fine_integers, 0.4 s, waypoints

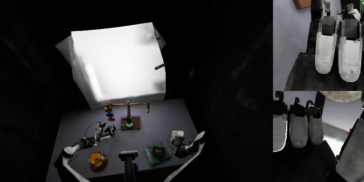R 356 -346 15, 21 45 -87, -91 41 -1, 65, tips 41 112 69, 44 21 77, 27 72 3, 40 72 -13, 54 69 -27. L 521 168 89, 92 -27 -27, -28 -96 -1, 65, tips 28 -109 70, 25 -18 73, 28 -67 7, 43 -64 -4, 59 -60 -15. Camera -71 -33 1175, 65 -4 -76, -9 -100 -3
35632,-34617,1483,-14515,22432,3767,6506,4134,11224,6860,4356,2133,7668,2715,7188,301,4027,7211,-1256,5352,6897,-2705,52055,16798,8851,23596,-3468,17873,6540,2805,-10929,7000,2462,-1818,7306,2760,-6724,674,4282,-6392,-438,5926,-5983,-1460

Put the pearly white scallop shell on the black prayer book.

34646,-29532,12439,-17143,20263,3240,4343,4132,11231,6861,4355,2133,7668,2711,7188,297,4030,7212,-1253,5352,6897,-2705,52050,16795,8842,23608,-3476,17861,7100,2805,-10930,7000,2481,-1891,7297,2760,-6724,674,4282,-6392,-438,5926,-5983,-1459
